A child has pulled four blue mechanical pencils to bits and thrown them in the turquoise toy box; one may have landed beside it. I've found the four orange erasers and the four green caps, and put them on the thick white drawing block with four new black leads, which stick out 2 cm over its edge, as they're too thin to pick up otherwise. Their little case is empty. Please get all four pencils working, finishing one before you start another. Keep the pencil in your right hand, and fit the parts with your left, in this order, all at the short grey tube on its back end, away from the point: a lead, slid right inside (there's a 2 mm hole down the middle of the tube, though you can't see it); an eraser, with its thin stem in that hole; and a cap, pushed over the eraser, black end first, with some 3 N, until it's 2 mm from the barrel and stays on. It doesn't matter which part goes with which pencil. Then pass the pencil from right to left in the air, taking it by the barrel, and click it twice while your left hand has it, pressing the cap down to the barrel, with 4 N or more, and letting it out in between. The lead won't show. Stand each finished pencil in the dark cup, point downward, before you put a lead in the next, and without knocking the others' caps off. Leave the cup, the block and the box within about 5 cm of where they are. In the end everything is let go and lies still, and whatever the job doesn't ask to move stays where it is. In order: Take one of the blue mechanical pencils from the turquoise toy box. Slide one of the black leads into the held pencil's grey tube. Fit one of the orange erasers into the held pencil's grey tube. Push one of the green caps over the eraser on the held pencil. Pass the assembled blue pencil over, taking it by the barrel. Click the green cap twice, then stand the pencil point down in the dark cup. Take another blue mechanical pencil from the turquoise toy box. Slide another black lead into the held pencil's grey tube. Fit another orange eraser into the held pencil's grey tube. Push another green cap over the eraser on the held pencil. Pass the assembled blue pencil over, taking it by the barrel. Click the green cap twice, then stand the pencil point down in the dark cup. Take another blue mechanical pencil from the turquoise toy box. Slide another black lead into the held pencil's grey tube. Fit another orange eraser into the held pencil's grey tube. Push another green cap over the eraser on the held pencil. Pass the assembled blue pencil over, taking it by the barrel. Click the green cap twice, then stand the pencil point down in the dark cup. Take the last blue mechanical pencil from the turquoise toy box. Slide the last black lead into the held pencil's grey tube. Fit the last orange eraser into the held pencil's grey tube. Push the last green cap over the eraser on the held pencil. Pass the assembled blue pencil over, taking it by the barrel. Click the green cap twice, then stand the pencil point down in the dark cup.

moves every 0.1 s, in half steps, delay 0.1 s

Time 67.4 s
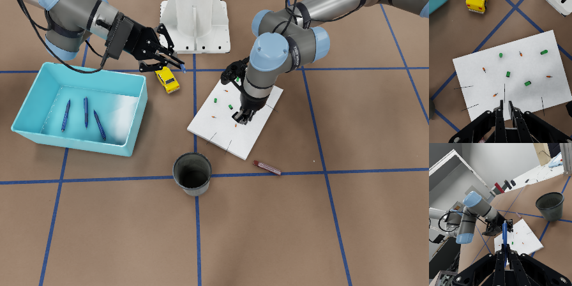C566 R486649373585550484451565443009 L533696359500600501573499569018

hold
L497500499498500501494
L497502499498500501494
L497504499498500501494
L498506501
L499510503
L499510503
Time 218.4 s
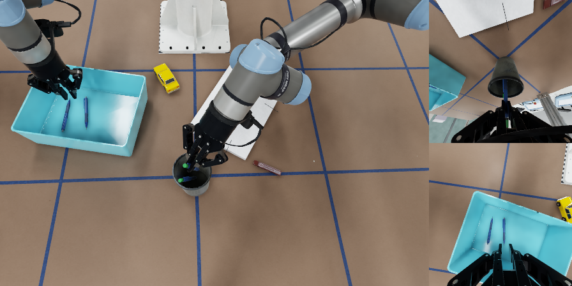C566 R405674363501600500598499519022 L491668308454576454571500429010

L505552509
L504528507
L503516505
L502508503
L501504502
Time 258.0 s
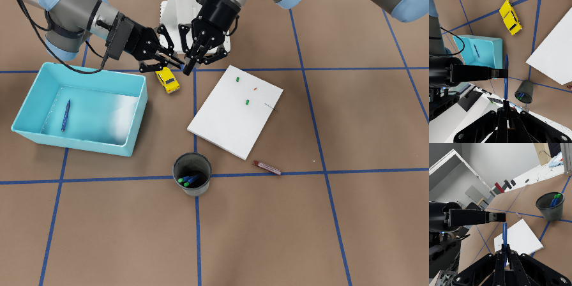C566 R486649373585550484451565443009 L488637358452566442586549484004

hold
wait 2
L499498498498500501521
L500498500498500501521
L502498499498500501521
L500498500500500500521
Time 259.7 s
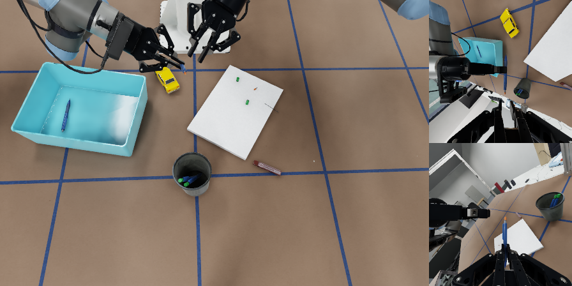C566 R486649373585550484451565443009 L494628362451565442585550484024

hold
hold
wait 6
L506522503502502492500
L526584508510510473500
L558670517524522449500
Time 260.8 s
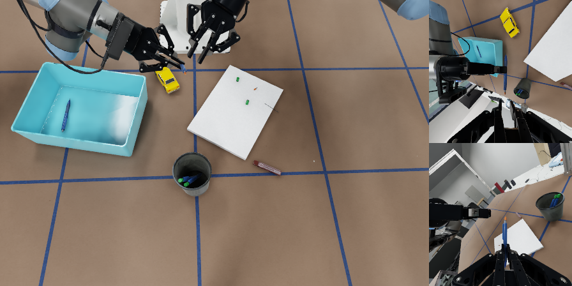C566 R486649373585550484451565443009 L493629362451566442586549484024

L604754532540534426500
L596722530536528435500
L637756545552532426500
L612686537541524446500
L648708553553526439500
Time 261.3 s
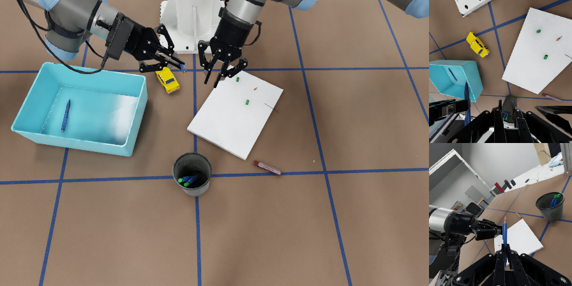C566 R486649373585550484451565443009 L505660366469587461594524477024

L673708566562526439500
L644664557551520452500
L647648563553516455500
L620610551543510466500
L587574538531506477500
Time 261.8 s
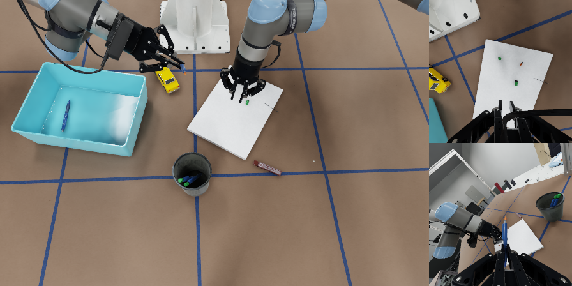C566 R486649373585550484451565443009 L527687374492599489595504469024

L556546525520504486500
L533524513511502491500
L517512506505500497500
L511506503
L505504501
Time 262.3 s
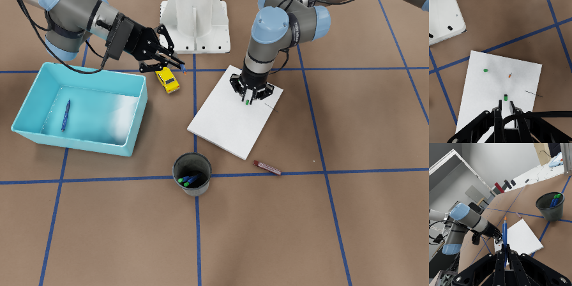C566 R486649373585550484451565443009 L535695377499600500595500468024

L504502500
L502502499
L500500500
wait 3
L497510499
L495528499500502500500
L494538497
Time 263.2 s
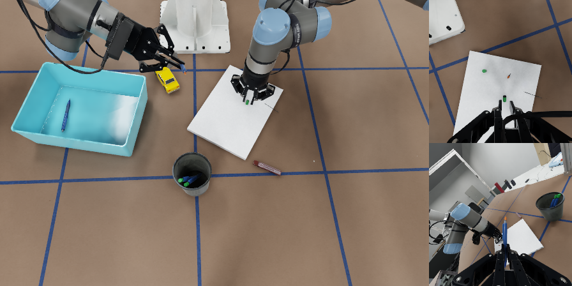C566 R486649373585550484451565443009 L536695377500600500595500468024

L495536499
L495526499
L496516500
L497508502
L498504501
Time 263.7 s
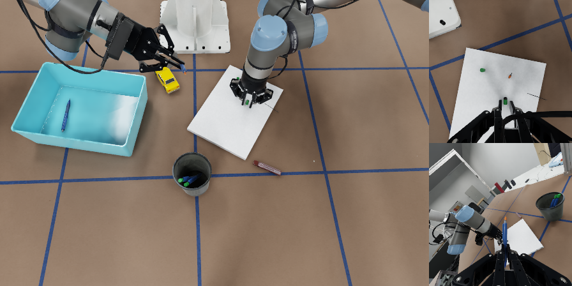C566 R486649373585550484451565443009 L535700377500600500595500468024

hold
hold
L498500501500502500476
L498500501500502500476
L498500501500502500476
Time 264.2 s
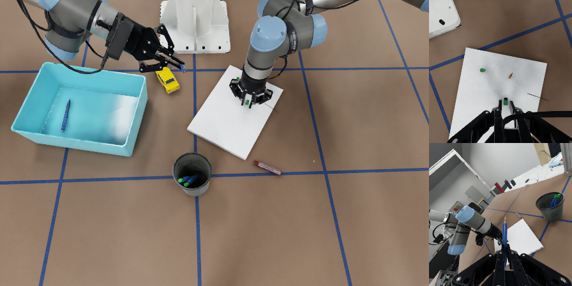C566 R486649373585550484451565443009 L535700377500600500594500467024

hold
L500500500500500500491
L502500499500500500492
L502500499500500500492
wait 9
L490462494494496506492
L481424488487492514492
L463388473479486524492
L450366462472482532492
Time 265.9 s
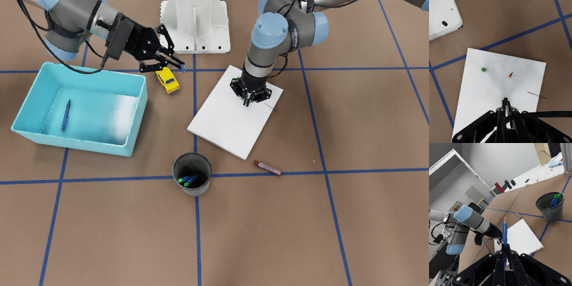C566 R486649373585550484451565443009 L534697376497600498595502468008

L434354450468480537492
L423350443466480541492
L413350437466480541492
L406352434466480541492
L427386450474484531492
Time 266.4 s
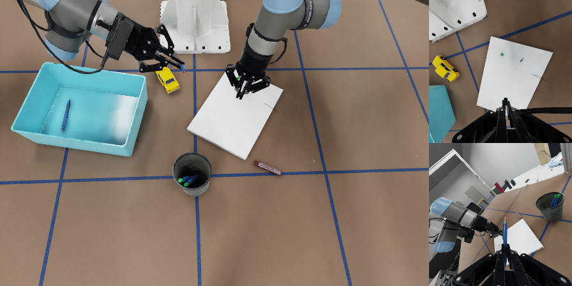C566 R486649373585550484451565443009 L525676369480596481596515476008

L422388448474484531492
L416386447474484531492
L404378442472482535492
L393370439469482539492
L388368442466480541492
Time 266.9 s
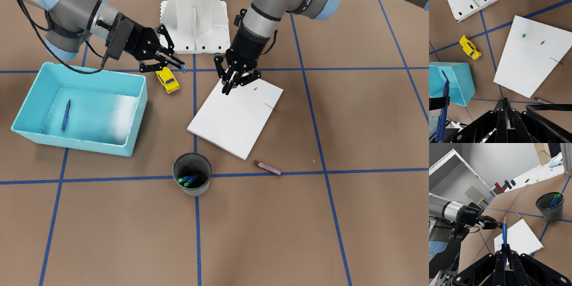C566 R486649373585550484451565443009 L512658360467588465594528481008

L384368447463480544492
L384374459464480542492
L383380471468480540492
L411412482478486529492
L439440491486490520492
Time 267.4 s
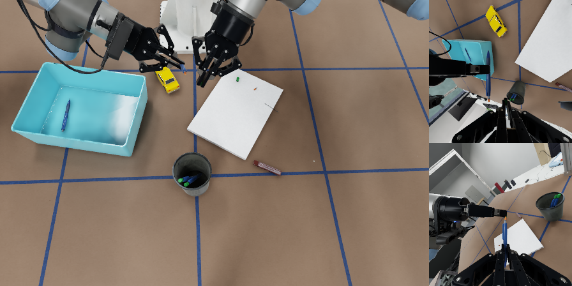C566 R486649373585550484451565443009 L495640353454571447588544484008

L466466497493494511492
L481484499496498505492
L489492502
L494496501
L497498502
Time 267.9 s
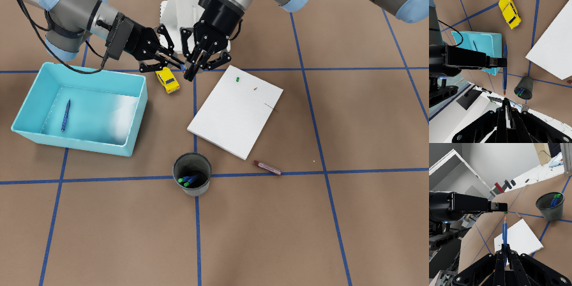C566 R486649373585550484451565443009 L490634352452566442586549484008

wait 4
L499502503
L498504508
L498504508
L498506508
L499506510
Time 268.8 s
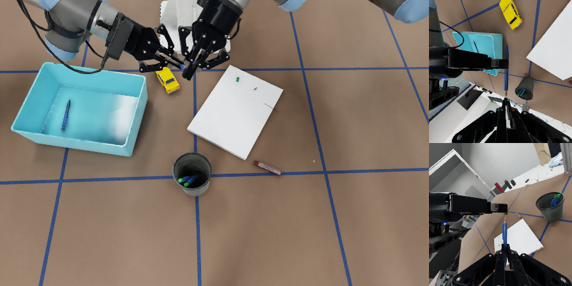C566 R486649373585550484451565443009 L489634353452565442586549484008

L501508509
L499506510
L499506510
L499504510
L501504509
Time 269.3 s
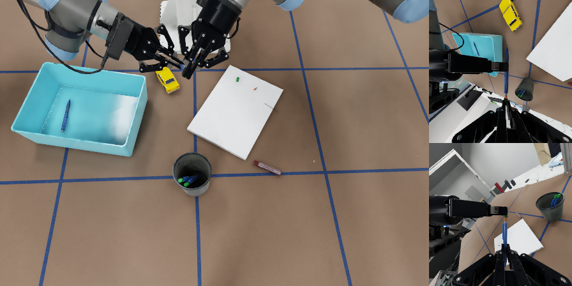C566 R486649373585550484451565443009 L488635354452566442586549484008

L500502507
L500502507
L500504507
L500504507
L500506507
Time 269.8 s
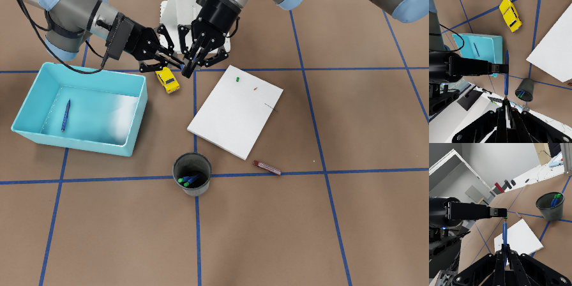C566 R486649373585550484451565443009 L488635355452565442586549484008

L500504507
L500504507
L500504507
L500504507
L500504507
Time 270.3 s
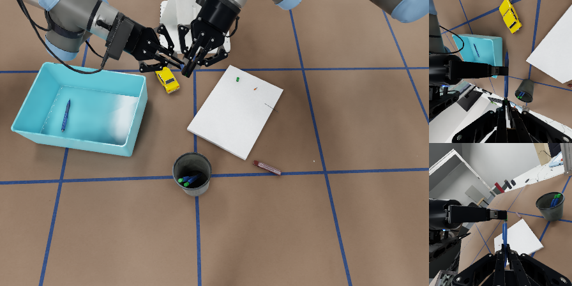C566 R486649373585550484451565443009 L488636356452566442586549484008

L500504507
L500502504
hold
hold
hold
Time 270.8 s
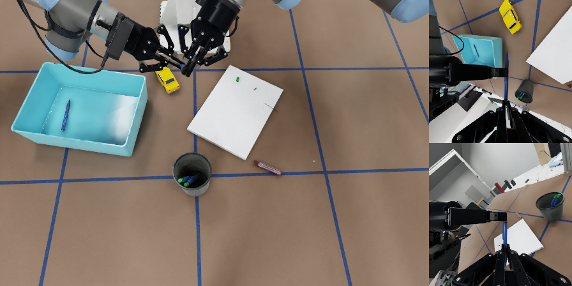C566 R486649373585550484451565443009 L488637357452566442586549484008

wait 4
L500500500500500500516
L500500500500500500516
L498502501500500500516
L498502501500500500516
L499506505511504498505
